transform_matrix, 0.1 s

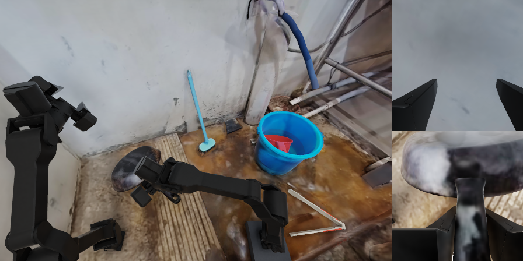R 175 157 189, 37 51 -77, 78 -62 -4, 18. L 351 401 454, 94 25 -23, 7 52 85, 63. Camera -95 -11 796, 65 -1 -76, -1 -100 0
right matrix: 0.500 0.783 0.371 0.175 0.591 -0.621 0.515 0.157 0.633 -0.039 -0.773 0.189; gripper: 0.018
left matrix: -0.329 0.066 0.942 0.351 0.816 0.521 0.249 0.401 -0.474 0.851 -0.225 0.454; gripper: 0.063

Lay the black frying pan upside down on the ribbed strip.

right matrix: 0.454 0.818 0.354 0.156 0.654 -0.576 0.491 0.144 0.605 0.009 -0.796 0.149; gripper: 0.000
left matrix: -0.337 0.059 0.940 0.351 0.813 0.521 0.259 0.403 -0.475 0.851 -0.224 0.455; gripper: 0.065
